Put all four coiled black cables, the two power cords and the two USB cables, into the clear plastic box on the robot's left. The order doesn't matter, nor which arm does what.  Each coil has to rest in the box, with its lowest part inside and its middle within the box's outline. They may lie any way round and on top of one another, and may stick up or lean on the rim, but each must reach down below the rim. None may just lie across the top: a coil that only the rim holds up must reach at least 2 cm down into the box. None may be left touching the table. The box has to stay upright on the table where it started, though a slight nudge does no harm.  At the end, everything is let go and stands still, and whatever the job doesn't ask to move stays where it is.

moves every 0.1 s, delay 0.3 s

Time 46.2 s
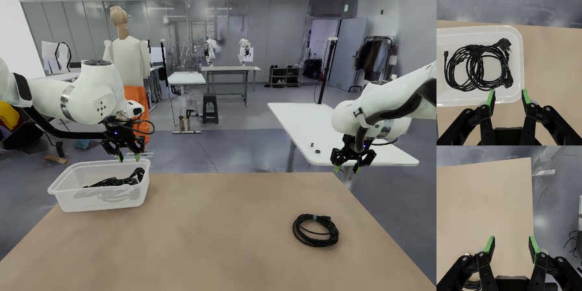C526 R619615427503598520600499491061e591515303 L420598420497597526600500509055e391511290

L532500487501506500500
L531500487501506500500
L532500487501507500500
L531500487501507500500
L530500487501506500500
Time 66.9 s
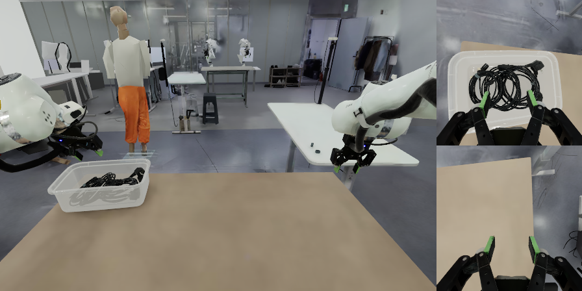C526 R619615427503598520600499491061e591515303 L378599427512587547598481510066e384510286

L499499501
hold
hold
hold
hold
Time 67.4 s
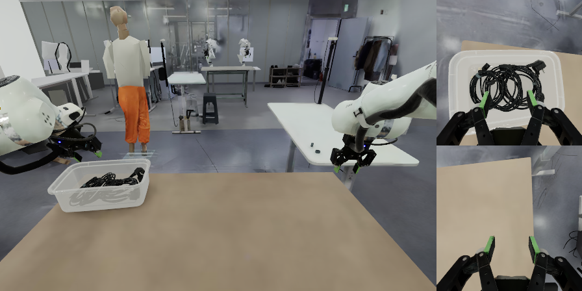C526 R619615427503598520600499491061e591515303 L378600428512587547598481510066e384510286

hold
hold
hold
hold
hold
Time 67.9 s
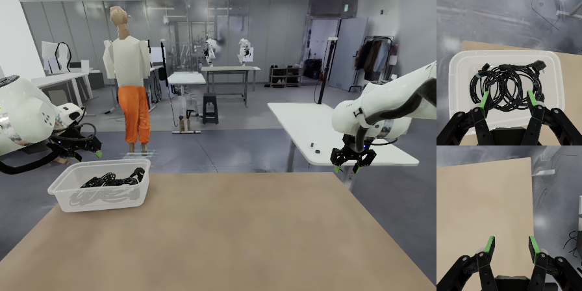C526 R619615427503598520600499491061e591515303 L378600428512587548598481511066e384510286

hold
hold
hold
hold
hold
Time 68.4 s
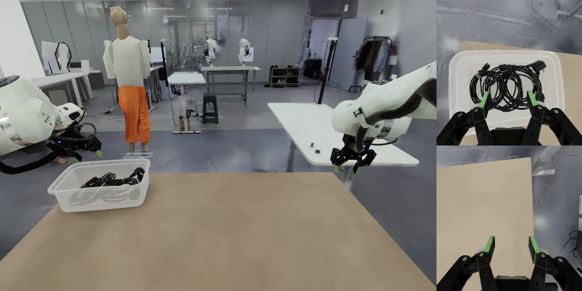C526 R619615427503598520600499491061e591515303 L378600428512587548598481511066e384510286

done
